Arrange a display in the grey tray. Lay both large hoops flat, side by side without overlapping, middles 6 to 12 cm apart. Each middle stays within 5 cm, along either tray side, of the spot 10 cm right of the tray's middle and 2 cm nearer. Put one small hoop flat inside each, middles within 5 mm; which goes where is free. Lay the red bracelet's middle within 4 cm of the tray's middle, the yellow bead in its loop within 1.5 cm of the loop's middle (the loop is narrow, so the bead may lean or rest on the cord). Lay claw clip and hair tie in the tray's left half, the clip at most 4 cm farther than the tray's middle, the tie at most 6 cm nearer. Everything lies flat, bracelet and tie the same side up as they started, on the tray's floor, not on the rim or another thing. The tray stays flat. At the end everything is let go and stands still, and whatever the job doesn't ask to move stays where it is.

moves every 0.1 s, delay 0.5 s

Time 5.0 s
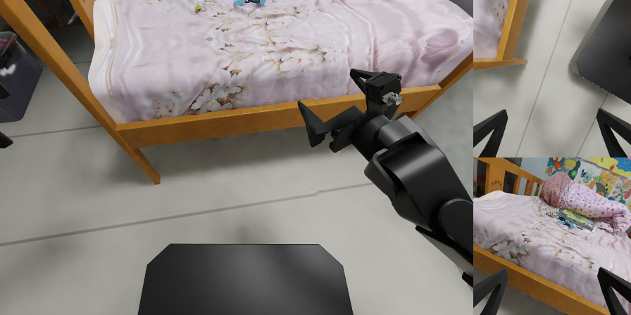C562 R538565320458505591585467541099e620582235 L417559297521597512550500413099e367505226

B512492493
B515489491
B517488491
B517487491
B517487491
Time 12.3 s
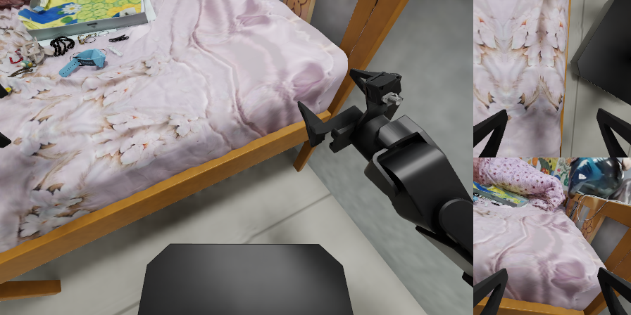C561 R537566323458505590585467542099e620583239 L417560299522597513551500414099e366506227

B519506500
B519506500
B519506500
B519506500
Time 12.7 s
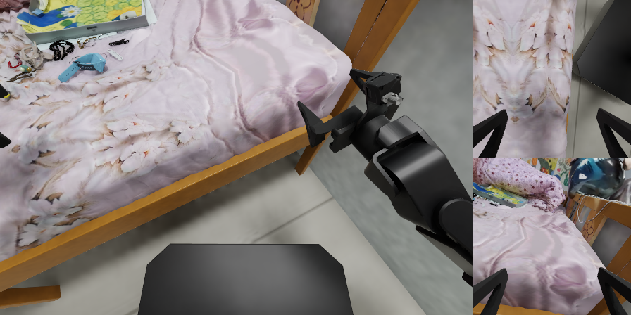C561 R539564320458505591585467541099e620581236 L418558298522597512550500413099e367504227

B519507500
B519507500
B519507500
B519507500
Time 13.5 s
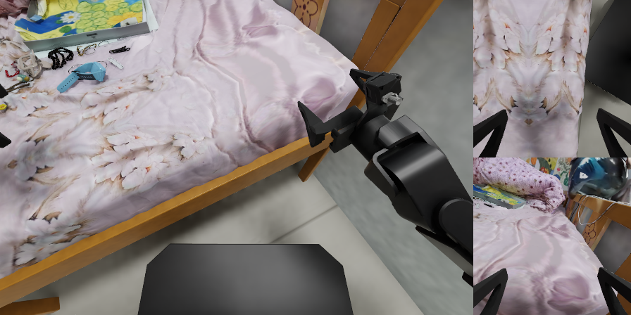C561 R537566323458505591585467541099e620583238 L417560300522597513550500413099e366507228

B519508500
B519508500
B519508500
B519508500
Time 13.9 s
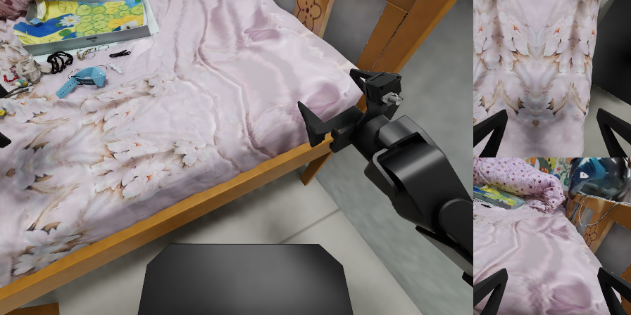C561 R539567321458505591585467541099e622584237 L419561298522597513550500413099e368507227

B519508500
B519508500
B519508500
B519508500
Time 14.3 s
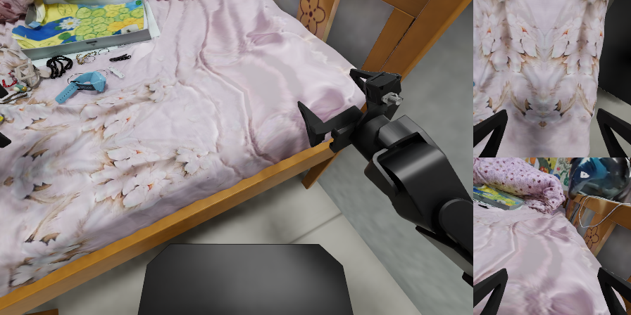C560 R540566324457505590585467542099e622583240 L419560300522597513551500414099e369506228

B519508500
B519508500
B519508500
B519508500
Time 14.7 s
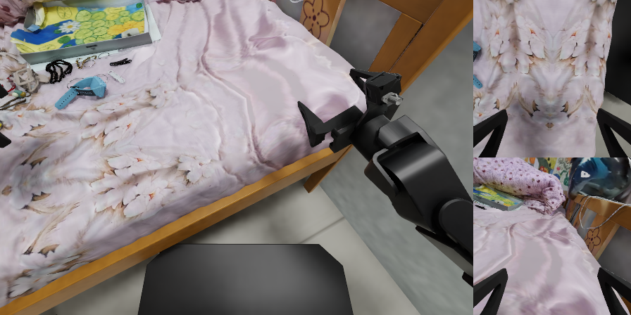C561 R536566322459505591585467540099e618583237 L415560300522597512549500413099e364506229

B518508500
B518509500
B518509500
B519509500
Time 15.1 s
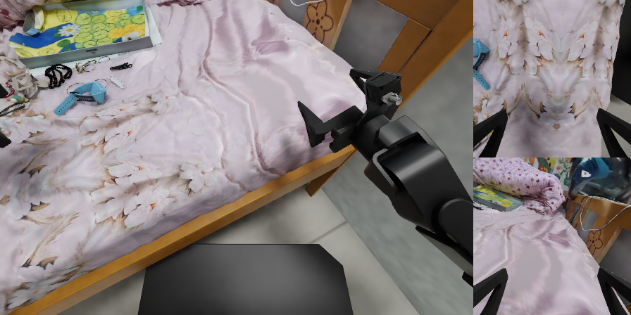C561 R533564324459505591585467541099e615581239 L412558302522597512550500413099e361504230

B519508500
B519508500
B519508500
B519508500
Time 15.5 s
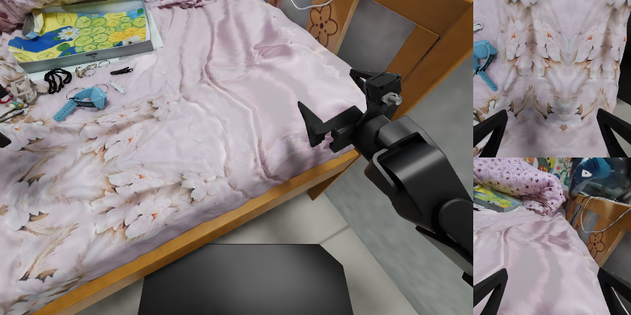C561 R541569320460505591586467540099e622586234 L420563299522597512549500413099e368510228

B519508500
B519508500
B519508500
B518508500
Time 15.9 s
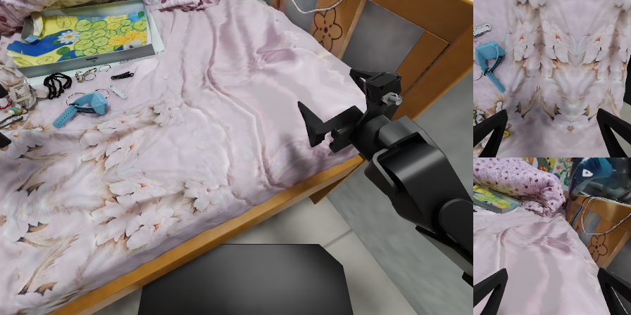C561 R538566322458505591585467541099e620583238 L417560300522597512550500413099e366506229

B518508500
B518508500
B519508500
B519509500
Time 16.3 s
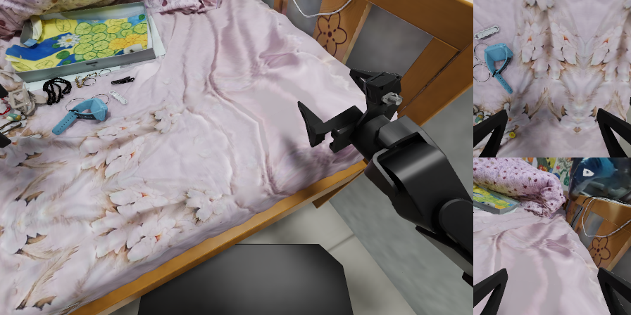C562 R539566320459505591586467540099e620583235 L418560299522597512549500413099e366507228

B519509500
B519509500
B519508500
B518508500
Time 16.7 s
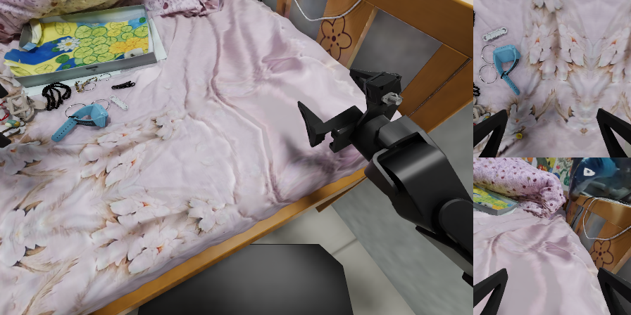C561 R540564319458505591585467541099e622581235 L419558296522597512550500413099e368504225

B518508500
B518508500
B519508500
B519508500
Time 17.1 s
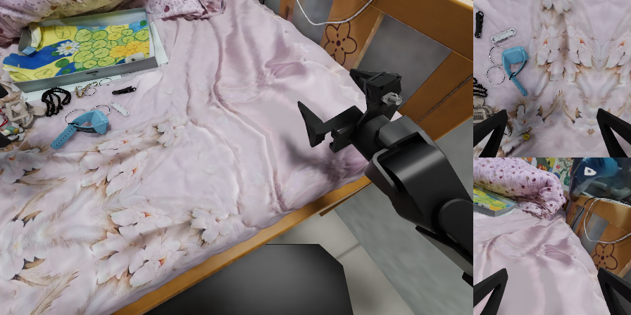C561 R537567321457505590585467542099e620584238 L417561297522597513551500414099e366508225

B519508500
B519508500
B519508500
B519508500
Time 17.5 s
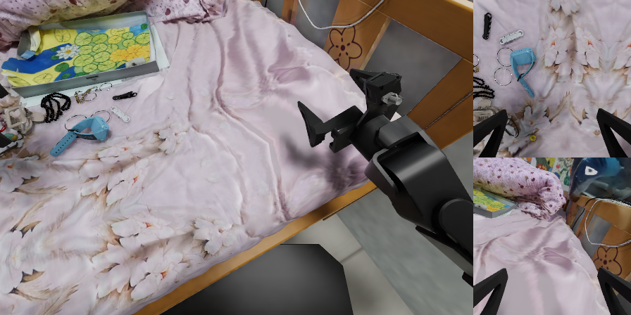C561 R539565322459505591585467541099e621582237 L418559300522597512550500413099e367505229

B519508500
B519509500
B518509500
B518509500
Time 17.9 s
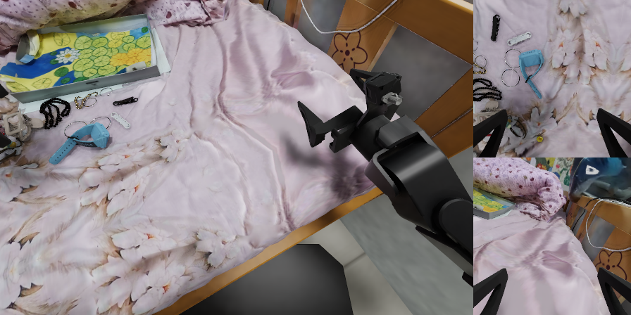C561 R538565322459505591585467540099e619582237 L417559301522597512549500413099e366505230

B518508500
B519508500
B519508500
B519508500
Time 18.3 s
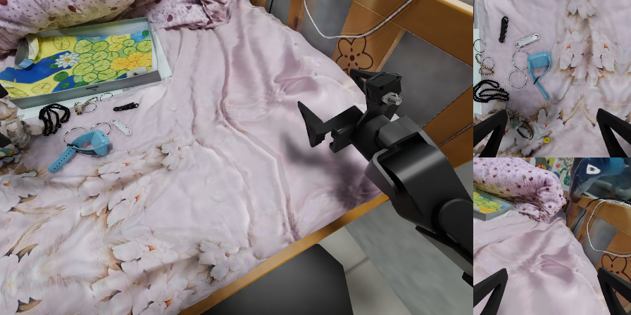C561 R540567323458505591585467541099e622584238 L419561300522597512550500413099e368507229

B519508500
B519508500
B519508500
B519508500
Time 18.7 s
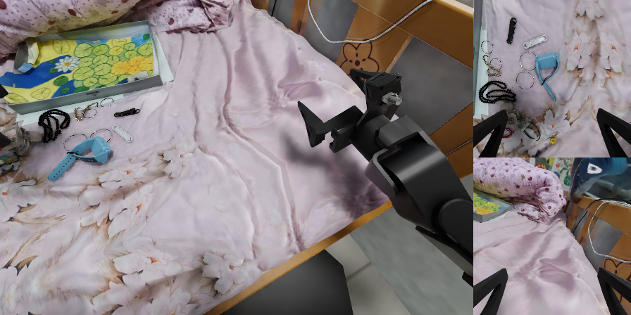C561 R538566322459505591585467541099e619583237 L417560300522597512550500413099e365506229

B518508500
B518508500
B518509500
B519509500
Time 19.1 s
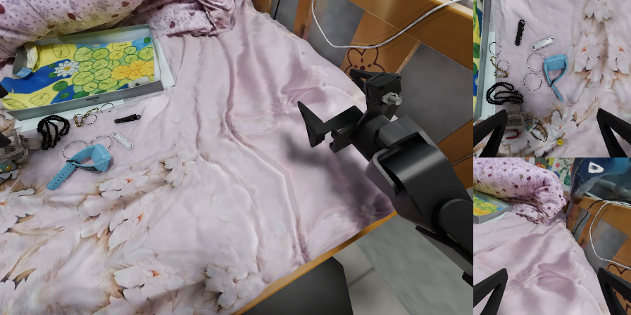C561 R535564323459505591585467541099e617581238 L414558301522597512550500413099e363504229

B514507500
B510505500
B505503500
hold
